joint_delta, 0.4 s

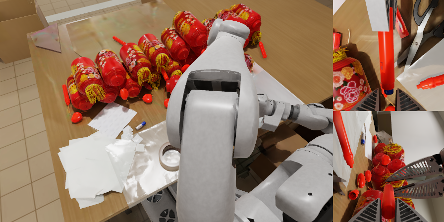R joints -155 -29 58 -147 -22 39 8, 345 -189 117, 77 64 -5, 8 -2 100, 20. L joints -76 -5 130 -97 -71 9 -56, 425 -116 124, 26 -6 -96, -62 76 -21, 22. Camera 55 287 749, 48 -33 -81, -56 -83 0

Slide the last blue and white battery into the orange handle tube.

R500500500500500500500480 L505506504501511495498502
